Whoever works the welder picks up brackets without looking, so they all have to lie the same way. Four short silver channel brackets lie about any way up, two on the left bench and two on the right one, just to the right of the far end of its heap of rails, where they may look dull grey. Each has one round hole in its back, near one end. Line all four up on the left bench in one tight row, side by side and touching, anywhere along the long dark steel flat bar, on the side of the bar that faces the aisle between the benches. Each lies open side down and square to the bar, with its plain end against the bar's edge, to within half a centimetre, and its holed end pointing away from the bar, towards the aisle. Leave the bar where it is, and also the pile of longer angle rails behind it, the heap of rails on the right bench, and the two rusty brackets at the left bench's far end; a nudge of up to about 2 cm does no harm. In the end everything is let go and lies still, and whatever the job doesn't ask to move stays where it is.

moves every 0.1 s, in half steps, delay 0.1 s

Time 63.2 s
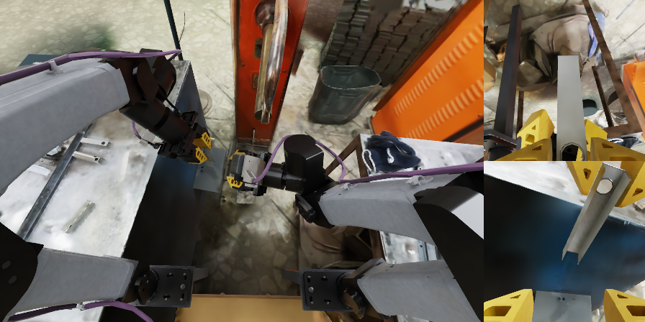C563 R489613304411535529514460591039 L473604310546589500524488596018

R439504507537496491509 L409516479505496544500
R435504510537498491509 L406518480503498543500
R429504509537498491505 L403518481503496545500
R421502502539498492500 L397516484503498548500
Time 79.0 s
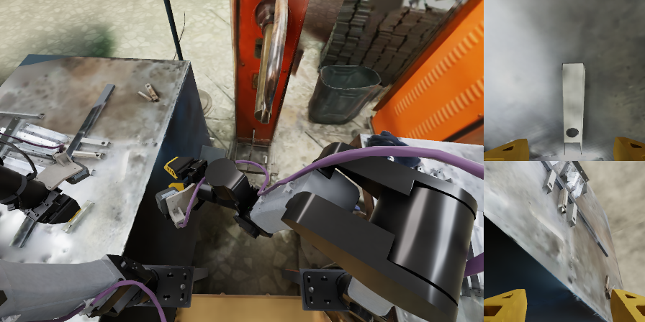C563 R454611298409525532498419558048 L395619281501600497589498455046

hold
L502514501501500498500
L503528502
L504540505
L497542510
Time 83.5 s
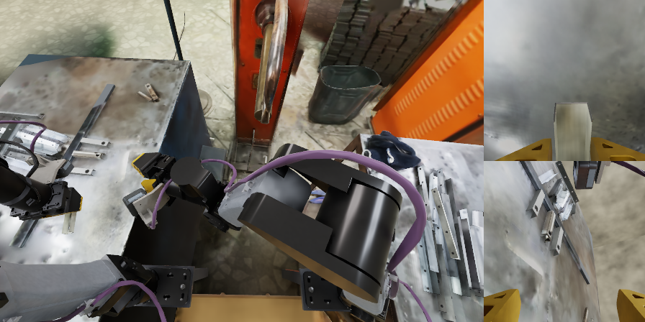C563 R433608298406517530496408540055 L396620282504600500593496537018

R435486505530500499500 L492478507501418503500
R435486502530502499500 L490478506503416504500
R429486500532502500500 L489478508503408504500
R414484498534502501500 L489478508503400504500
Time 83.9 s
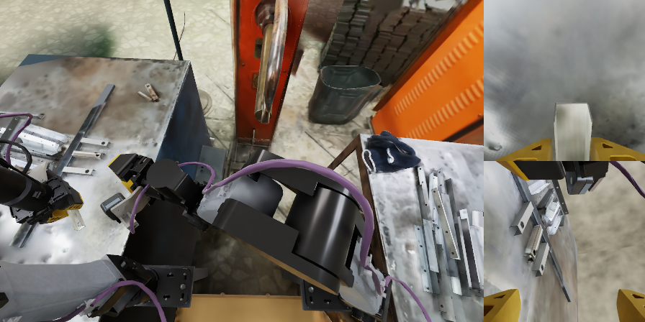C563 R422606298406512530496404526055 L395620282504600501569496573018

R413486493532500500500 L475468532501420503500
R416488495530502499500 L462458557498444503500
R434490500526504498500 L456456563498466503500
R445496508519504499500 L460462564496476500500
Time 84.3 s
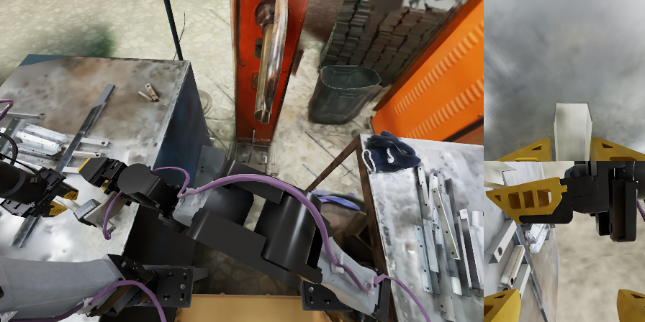C563 R409604295405507530497401513055 L389616289502600504543496590018

R453500515513504498500 L465464554492480498500
R457500520508504498500 L467466550490484497500
R472500514505504498500 L473468544492486498500
R484500507504504497500 L480472532490488497500
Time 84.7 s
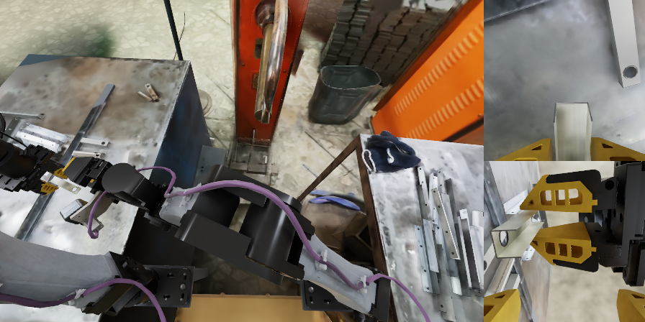C563 R403604297405506530497401510055 L384613298503600503535496593018

R491500504 L481476526489490499500
R491498504 L483480523491492500500
R491496504 L489484512491494500500
R491494504506502501500 L491486509493496501500
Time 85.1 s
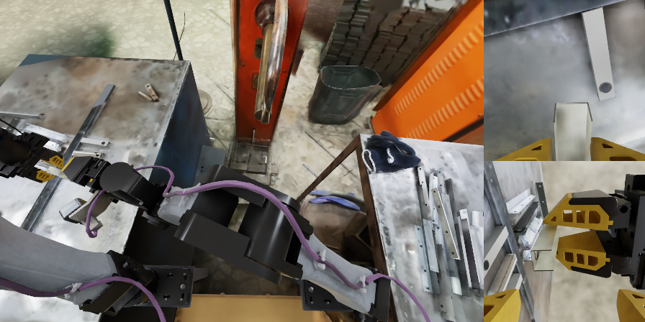C563 R403605297405507531495401510055 L382610302504600502531497595018

R492494502 L488484509493496501500
R496498500 L486484513493496501500
L485486515493496501500
L486486513493496501500
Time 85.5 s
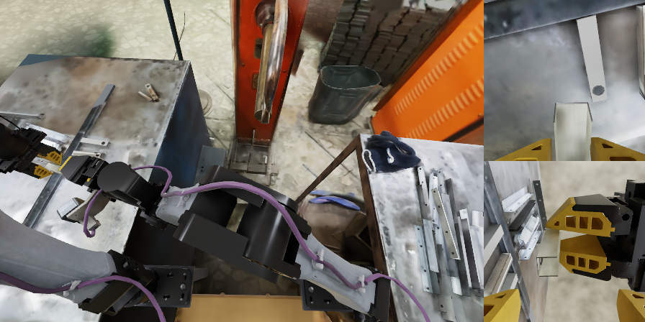C563 R402604297405506531496400508055 L380609304504600501530498595018

L490488510493498501500
L492490507495498502500
L495492502
L494492499
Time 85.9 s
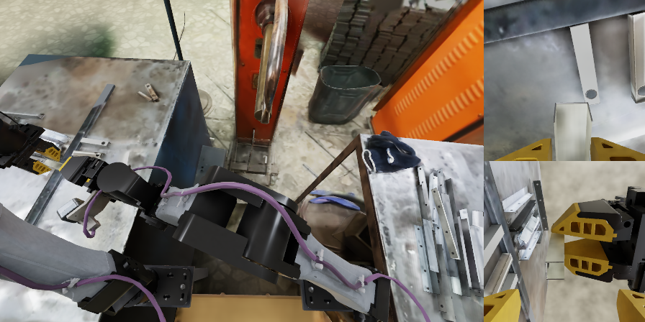C563 R402604297405506531496400507055 L380609306505600501529498596018

L494492499
L494492499
L493494501
L494498499
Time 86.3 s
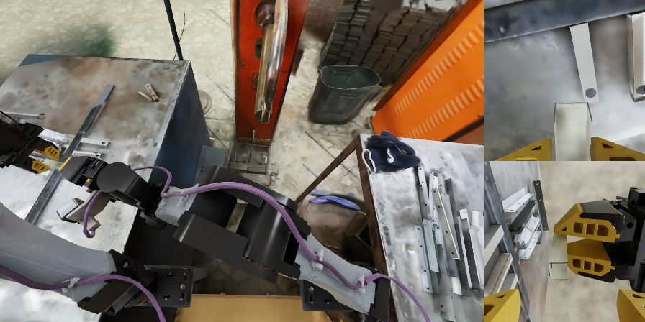C563 R402604297405506531496400507055 L379608306505600500528498596018

L496500495
L497500496
hold
hold
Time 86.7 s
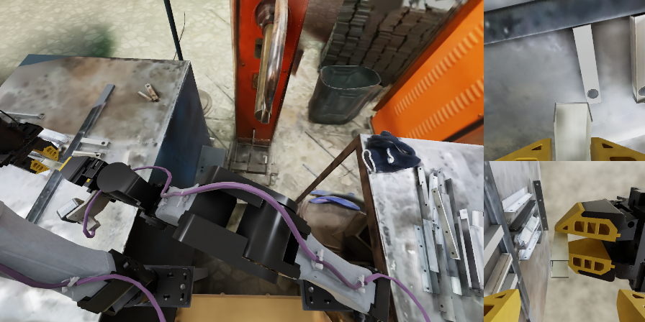C563 R402604297405506531496400507055 L379608306504600498528500596018

hold
hold
R484504505498502499500
R470508509
R470512509497502496500
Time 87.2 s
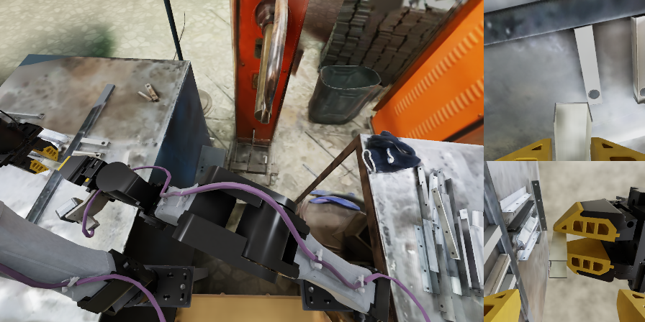C563 R400603298405504532498400507055 L379608306504600498528501596018

R475520504498502492500
R478524502496502491500
R477520503498502492500
R480520503498502492500
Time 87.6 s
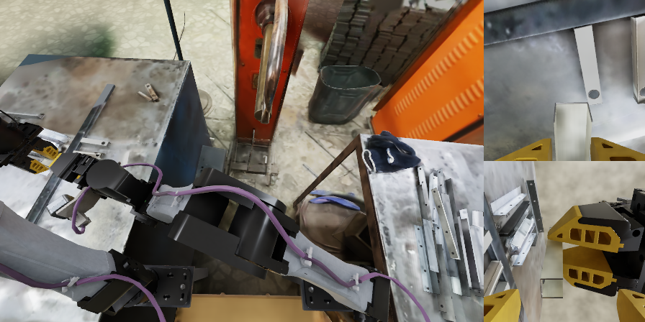C563 R395604299405504532498400507055 L379608306504600498528501596018

R487520502498502492500
R490518501498502492500
R487518502498502492500
R485516503498500495500
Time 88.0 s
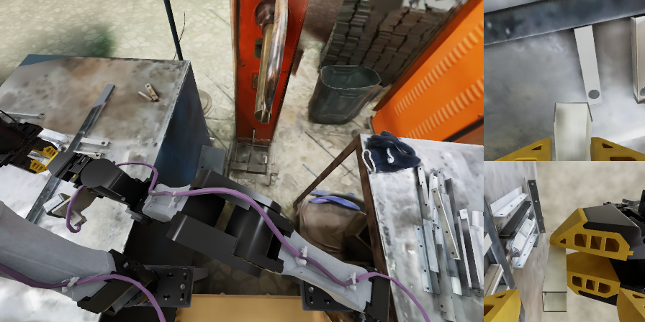C563 R393604300406506533497400507056 L379608306504600498528501596018

R486516501498500495500
R494518499497500494500
R497518498497500494500
R499514497498500495500
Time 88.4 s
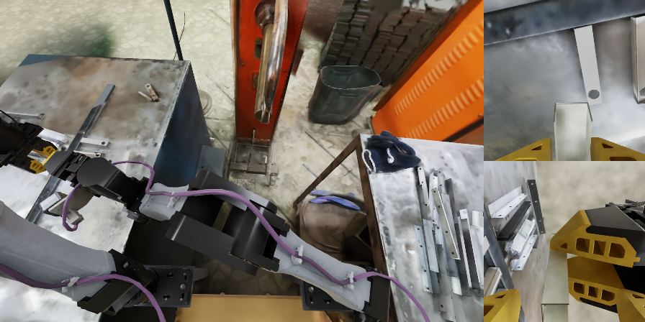C563 R392605301406506533496400507056 L379608306504600498528501596018

R499512497
R499512497498500495494
R499512497498500495494
R499510497498500495488
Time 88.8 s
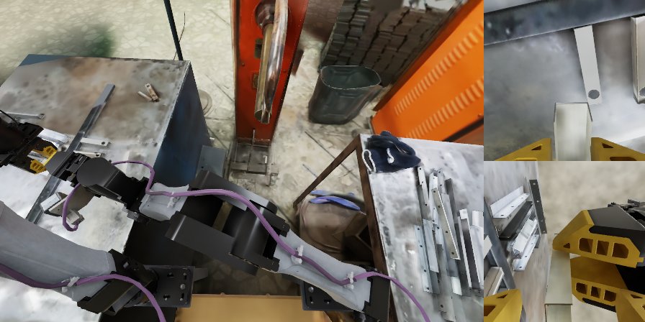C563 R392605301406507533495400508050 L379608306504600498528501596018

R499506497499500497488
R499504497501500498488
R500500500500500500488
R500500500500500500488
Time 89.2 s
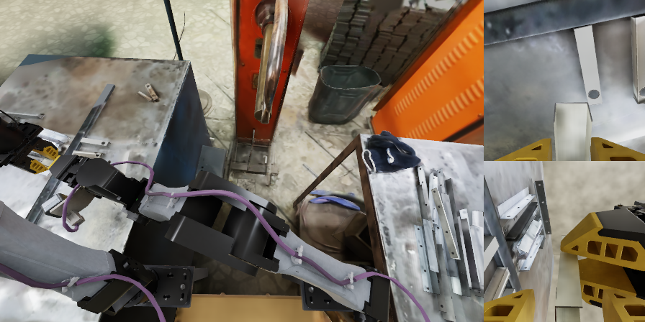C563 R392606300406508533494401508032 L379608306504600498528501596018

R500500500500500500488
R500500500500500500488
R500498500500500500488
R500498500500500500490
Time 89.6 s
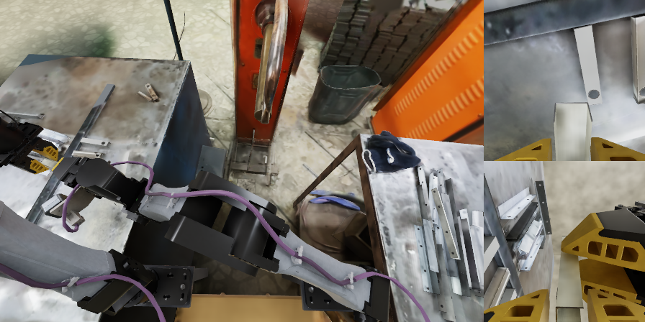C563 R392607300406509533494401508015 L379608306504600498528501596018

R500498500500500500492
R500498500500500500495
R500498500500500500495
R500498500502500501504
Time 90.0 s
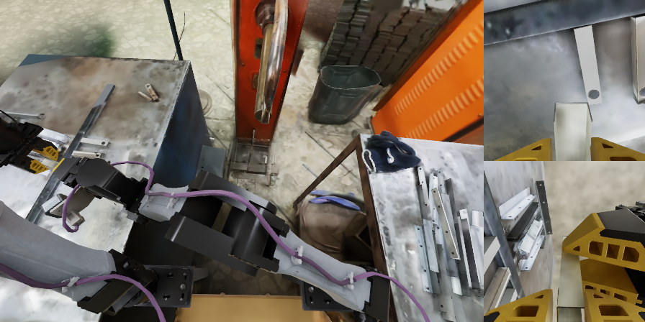C563 R392607300406509533494401508015 L379608306504600498528501596018

hold
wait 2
L500500500500500500540
L500500500500500500540
L500500500500500500527
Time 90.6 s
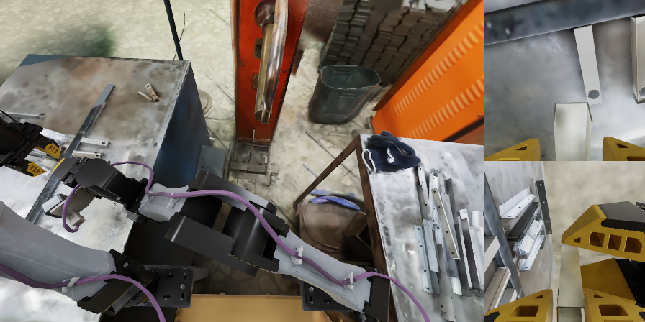C563 R392607300406509533493401508015 L379608306504600498528501596057

hold
hold
hold
hold
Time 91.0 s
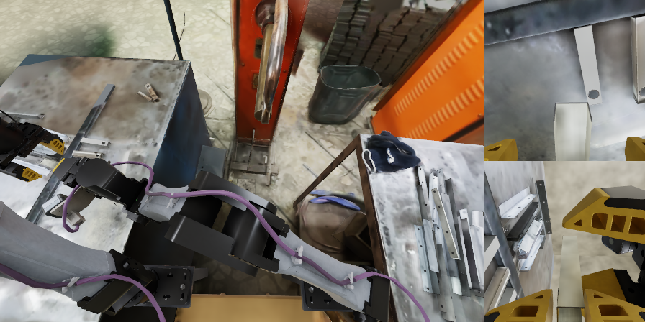C563 R392607300406509533493401507015 L379608306504600498528501596059

hold
R500498500456502517500
R500498500413504529500
R500498500378504542500
R500496500358504549500
R500496500350504552500
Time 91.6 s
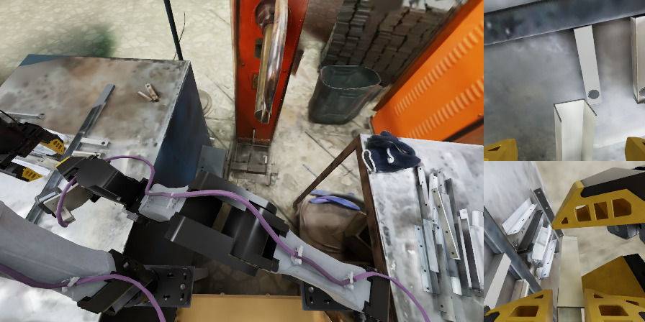C563 R392607301405509531508414550015 L379608306504600498528501596059

R500496500345504553500
R500496500344504555500
R500496500342504554500
R500496500342504554500
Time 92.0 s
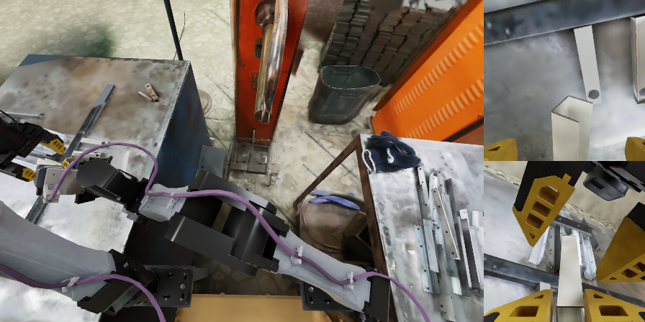C563 R392608301405507529526472593015 L379608306504600498528501596059

R500496500341504556500
R500496500341504556500
R500496500342504554500
R501496503342504554500
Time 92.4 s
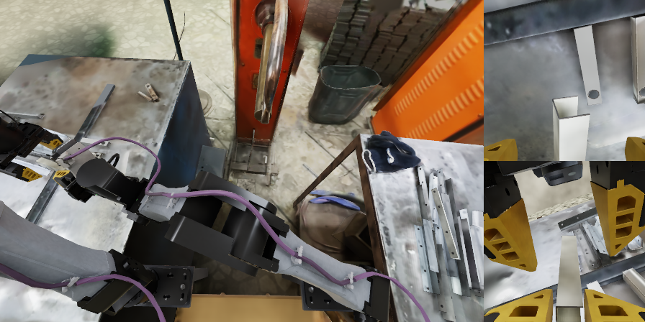C563 R392608300404504529527549583015 L379608306504600498528501596059

R501496503342504554500
R501496503344504555500
R501496503344504555500
R501496503386502540500
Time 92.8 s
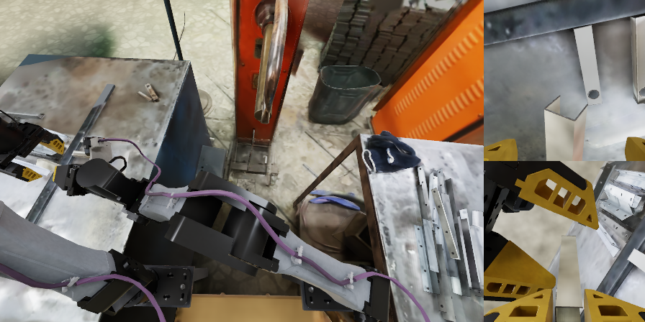C563 R391609300405502531510596525015 L379608306504600498528501596059

R501496503428502526500
R501494503463500514500
R501494503480500507500
R501496503491500504500
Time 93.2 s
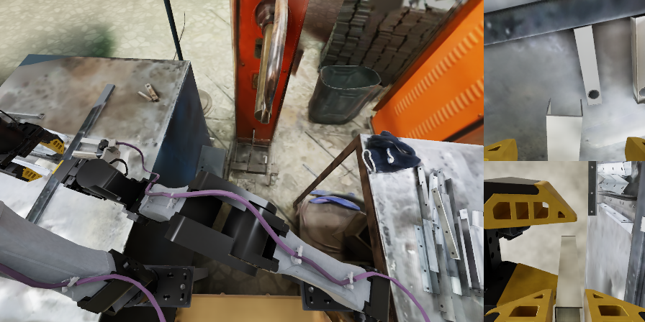C563 R391609300405501532500600497015 L379608306504600498528501596059

R501496503494500503500
R501496503
R501494503
R500496500
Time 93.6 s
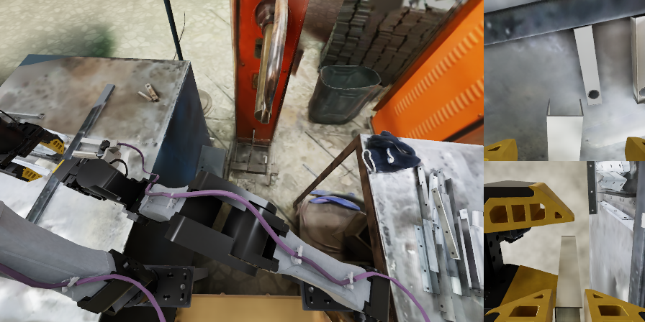C563 R391609300405501532499600493015 L379608306504600498528501596059

R498496499
R499496497
R500496500
R500496500
R500496500 L499500497504504497500
R499496497 L498500495507506495500
R499496497 L498502495508506493500
R498496499 L499502493511508492500
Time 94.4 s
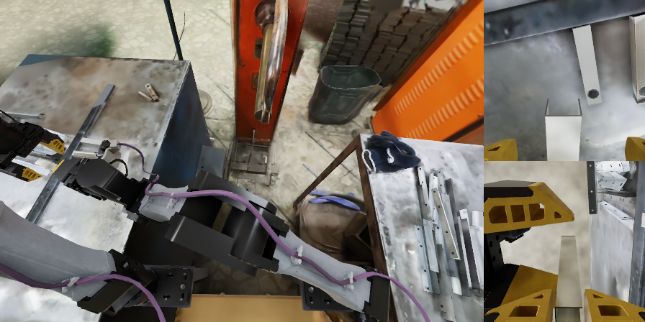C563 R391609300405501532499600493015 L379608306505600499530499595059

L498502492508506493500
L499502490506504494500
L502500492505502496494
L502502492504502497494
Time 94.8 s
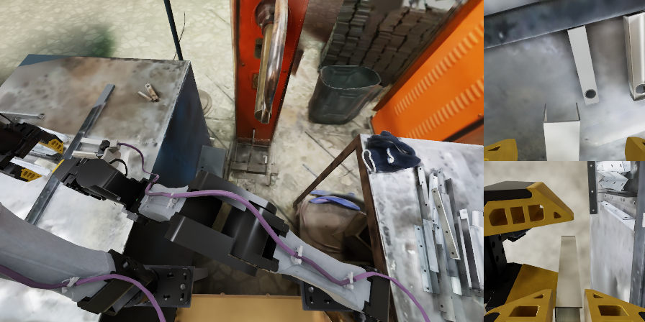C563 R391608300405501532499600493015 L379608306506600502532496595057

L502502492504502497488
L503502490501500498488
L502498492501500498488
L500494496502500501488
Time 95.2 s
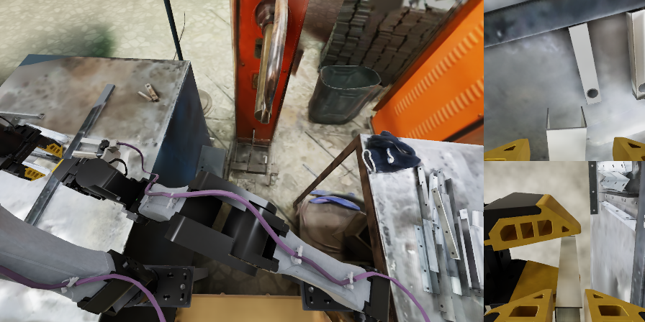C563 R391608300405501532499600494015 L379609305508600502532496595041

L501492498502500501488
L501492498502500501488
L500492500502500501488
L500492500502500501488
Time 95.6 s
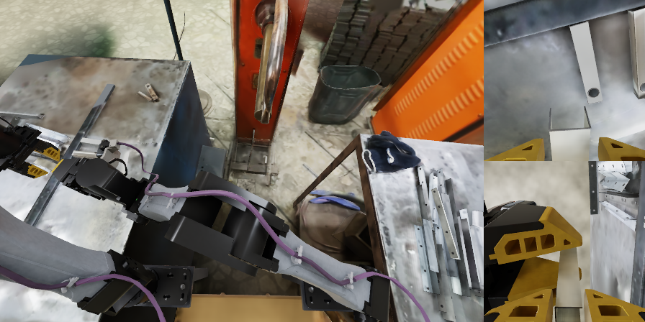C563 R391608300405501532499600494015 L379609305508600502533495594023

L500494500502500501488
L502496501500500500490
L502498501500500500494
L502498501500500500494
